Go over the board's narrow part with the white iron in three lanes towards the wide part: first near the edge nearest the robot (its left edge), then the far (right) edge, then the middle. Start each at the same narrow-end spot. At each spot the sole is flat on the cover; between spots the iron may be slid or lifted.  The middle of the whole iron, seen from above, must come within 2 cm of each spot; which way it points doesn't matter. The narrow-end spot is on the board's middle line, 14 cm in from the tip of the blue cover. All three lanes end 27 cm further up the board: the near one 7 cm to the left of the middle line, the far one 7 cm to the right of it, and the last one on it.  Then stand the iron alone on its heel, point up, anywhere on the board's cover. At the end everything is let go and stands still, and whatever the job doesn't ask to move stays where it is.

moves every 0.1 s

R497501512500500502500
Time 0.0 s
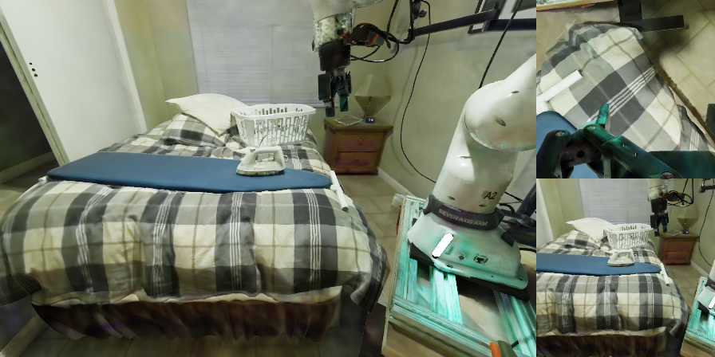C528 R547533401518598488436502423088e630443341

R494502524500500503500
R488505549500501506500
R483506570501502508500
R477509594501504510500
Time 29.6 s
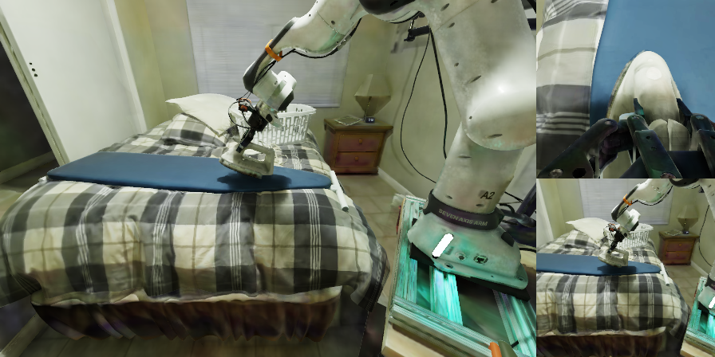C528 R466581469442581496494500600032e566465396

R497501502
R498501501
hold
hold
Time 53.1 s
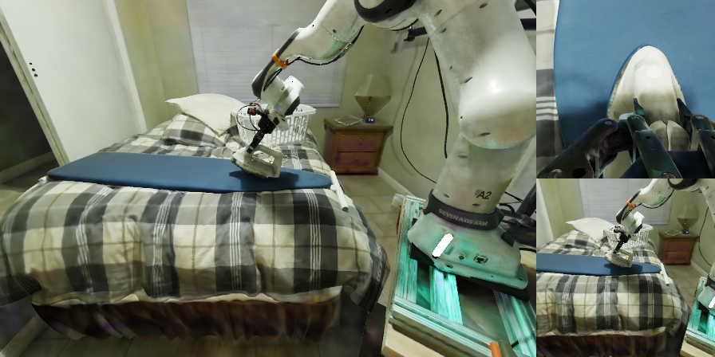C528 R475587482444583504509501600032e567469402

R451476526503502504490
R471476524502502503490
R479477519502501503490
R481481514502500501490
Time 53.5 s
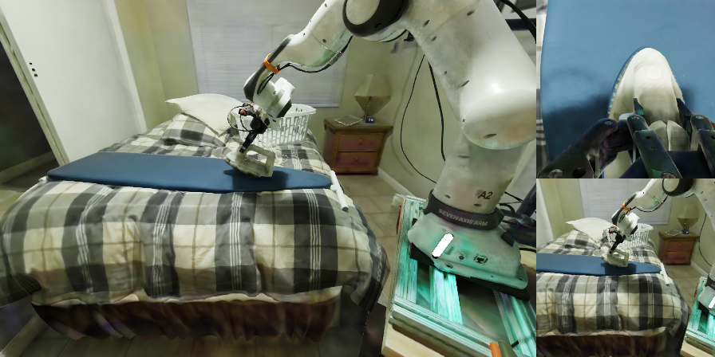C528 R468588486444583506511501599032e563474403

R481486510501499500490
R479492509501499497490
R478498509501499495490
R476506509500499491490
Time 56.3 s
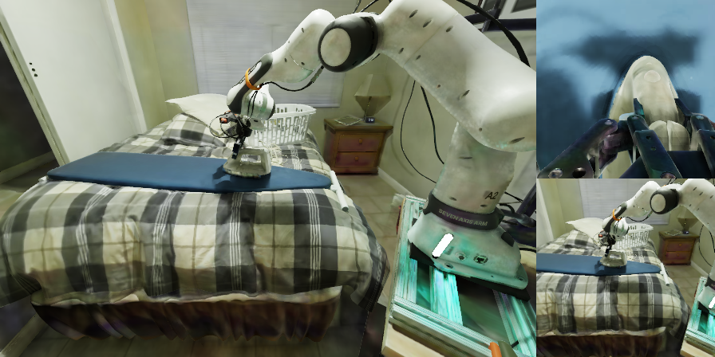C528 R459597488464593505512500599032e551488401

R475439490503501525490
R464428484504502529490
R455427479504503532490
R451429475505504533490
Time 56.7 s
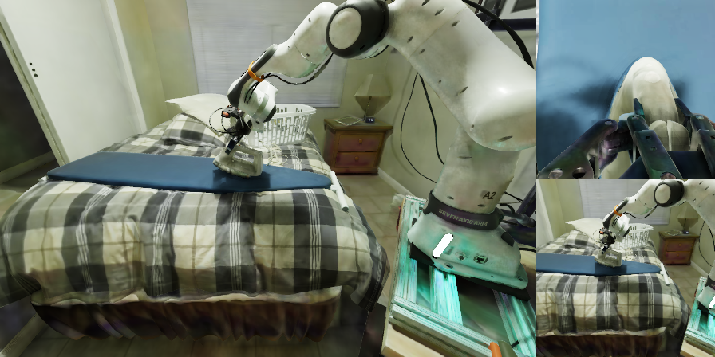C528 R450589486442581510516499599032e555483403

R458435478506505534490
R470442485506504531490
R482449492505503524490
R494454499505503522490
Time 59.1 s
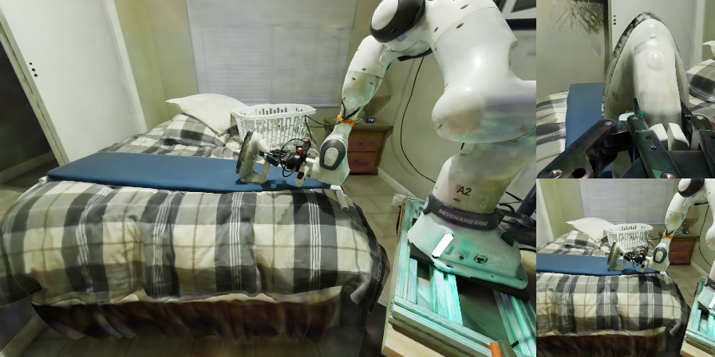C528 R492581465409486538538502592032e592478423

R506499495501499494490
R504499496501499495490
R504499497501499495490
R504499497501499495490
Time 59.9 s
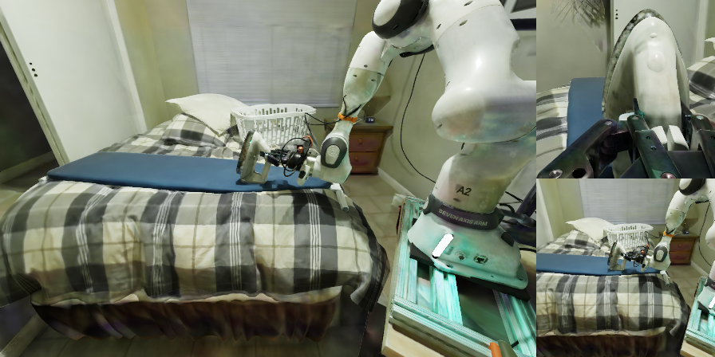C528 R493581464408490538538500593032e592476421

R503499499
R502499500
hold
R500500502
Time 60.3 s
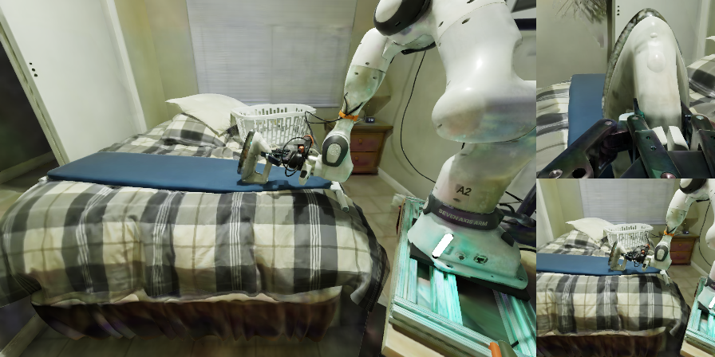C528 R494581463408491537537499593032e592474420

R499500503
R499500503
R499500503
R499500503
R499500503
R499500503
R499499503500500501540
R499499503500500501540
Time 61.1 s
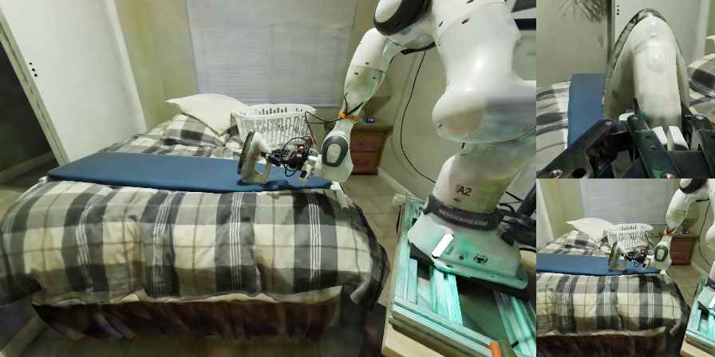C528 R494582463408492538538499593036e592474420

R499499503500500501540
R497497501500500502540
R494495499500499502539
R494495499500499503530
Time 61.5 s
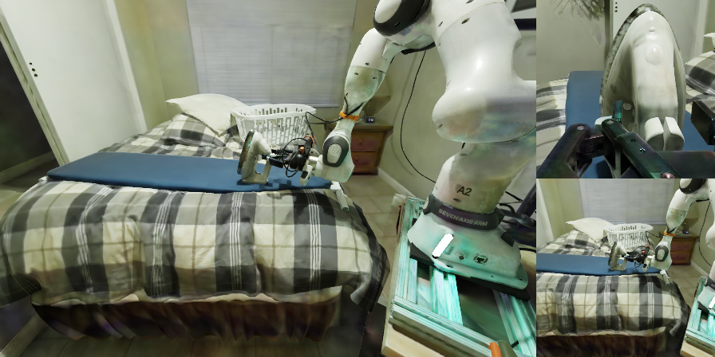C528 R495582464408492538538499592071e592475420

R495495500500499503521
R496495500500500502512
R497496501
R499497501
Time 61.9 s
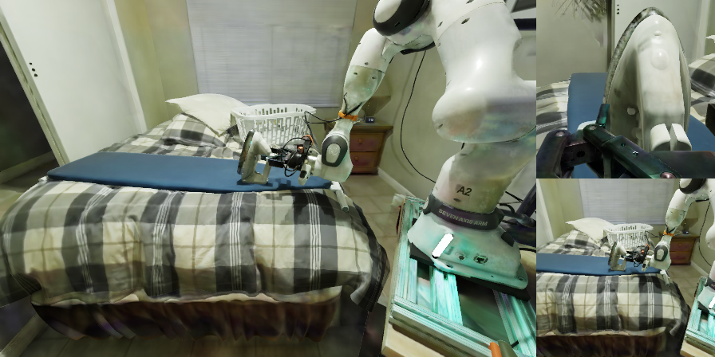C528 R493581463408491537538499593088e592475420

R501498501
R502499501
R502500501
R502500501
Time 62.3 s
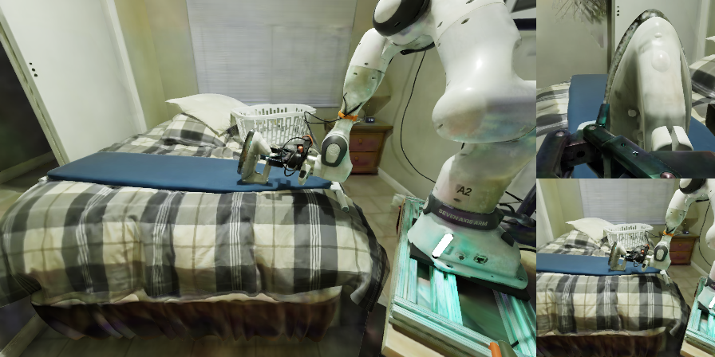C528 R493581463408491537538499593088e592475420

R502500501
R502500501
R506497499498500496500
R510493496496500491500
R517483492492500481500
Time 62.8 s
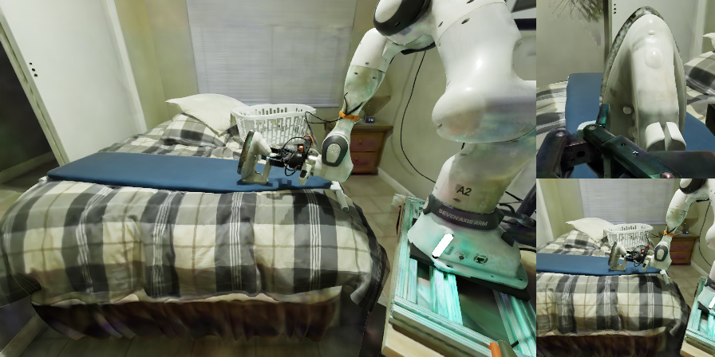C528 R494582464408494539539501592088e592472418

R524471487489499472500
R526451484488498466500
R528435482488498463500
R525432483490499467500
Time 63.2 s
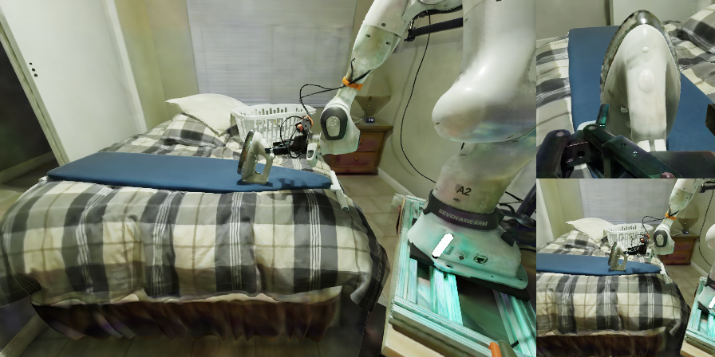C528 R498574464410526536538503593088e594455400

R521437483493500473500
R517458483496500482500
R515480487498500489500
R513497490499499493500
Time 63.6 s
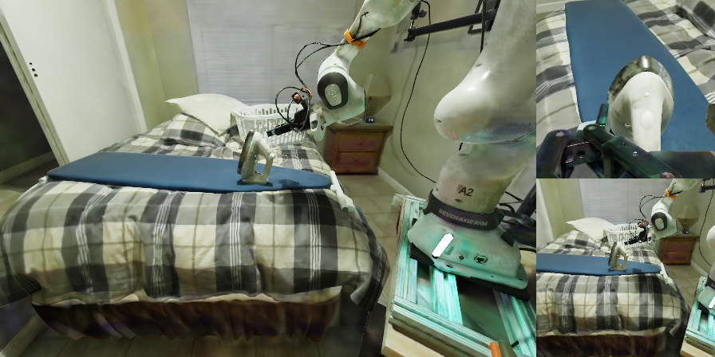C528 R501560461416541535539501592088e595444379

R511505494500499495500
R508505496500499496500
R507503498501499496500
R505500499501499497500
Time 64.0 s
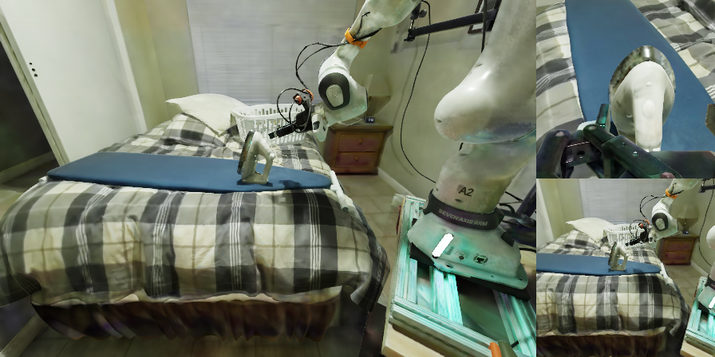C528 R502561460417544534538501592088e595443378

R503498499
R502497499
R500496499
R500496498
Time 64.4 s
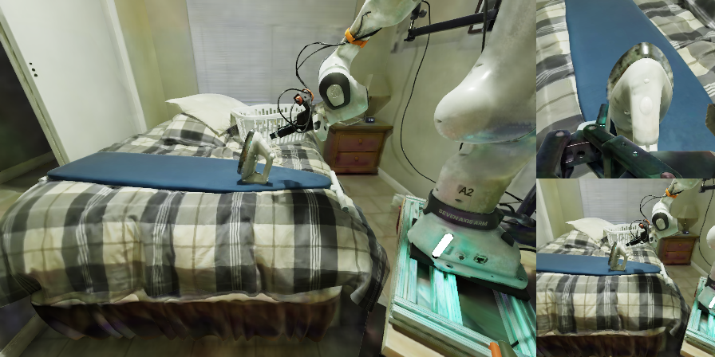C528 R503561460417545534538500593088e595443378

R499497498
R500498498
hold
hold
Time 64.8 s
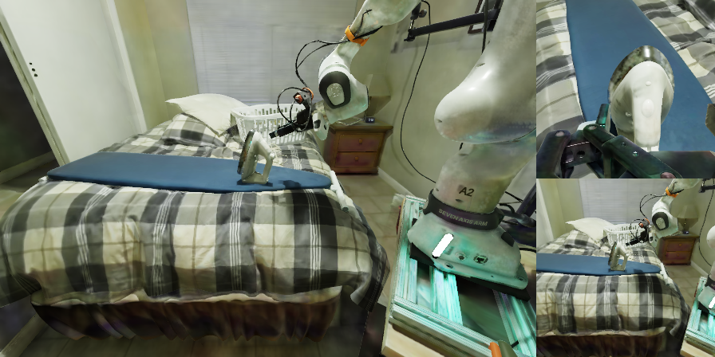C528 R503561460417545534538499593088e596443377

hold
hold
hold
hold
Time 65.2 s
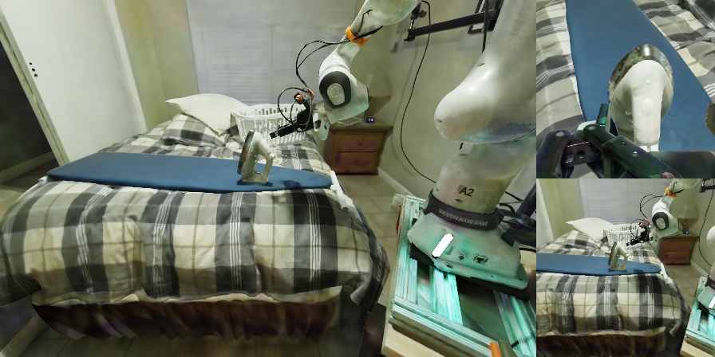C528 R503561460417545534538499593088e596443377

hold
hold
hold
hold
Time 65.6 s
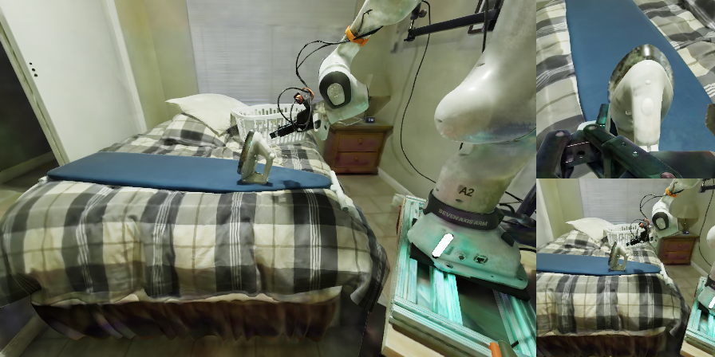C528 R503561460417545534538499593088e596443377

hold
hold
hold
hold
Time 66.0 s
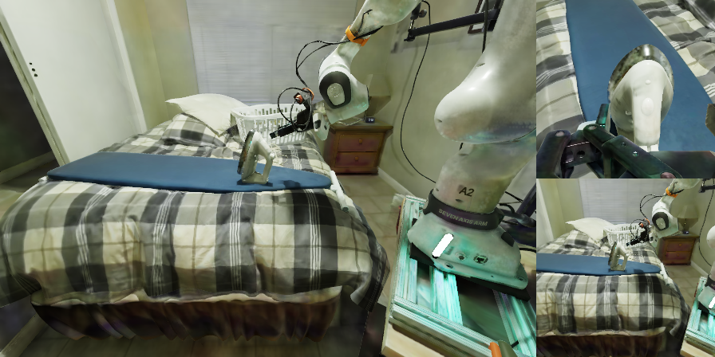C528 R503561460417545534538499593088e596443377

done
